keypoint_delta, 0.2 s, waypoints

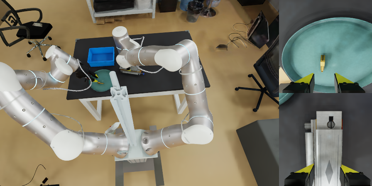R -98 984 789, 10 99 -1, 19 -1 98, 38. L -371 970 660, 55 84 -1, 3 -1 100, 30. Camera 1036, -2 88 48, 100 2 0

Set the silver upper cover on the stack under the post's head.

R505501500505499536490500462 L500500500500500495500500504
